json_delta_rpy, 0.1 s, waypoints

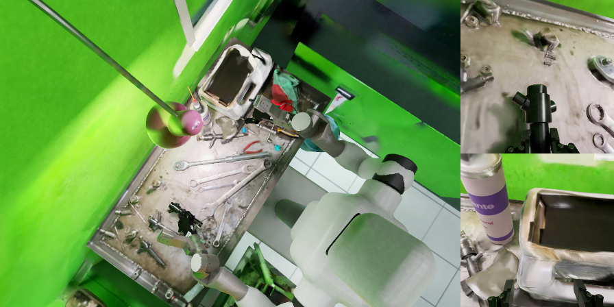R 466 -230 141, 80 12 -59, 16 -99 1, 70. L 446 271 52, 69 -23 -69, 1 -94 33, 23. Camera 358 28 1212, 6 -7 -100, -82 -57 -1

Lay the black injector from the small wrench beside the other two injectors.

{"left": {"position": {"x": 17.3, "y": -0.9, "z": -0.6}, "rotation": {"roll": 0.6, "pitch": -0.1, "yaw": -0.9}, "grip": 0.00}}
